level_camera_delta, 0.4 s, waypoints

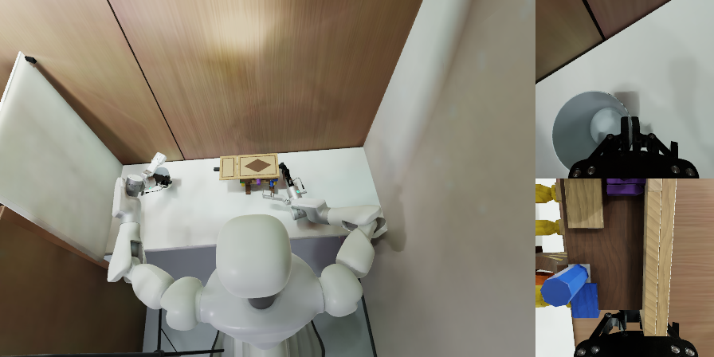R 43 1150 772, -30 0 95, -1 -100 0, 14. L -524 1171 728, 19 76 63, 89 14 -44, 4. Camera 1298, -2 85 52, 100 3 0

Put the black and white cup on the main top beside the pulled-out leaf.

R500501500500499500516 L497470499499502500497
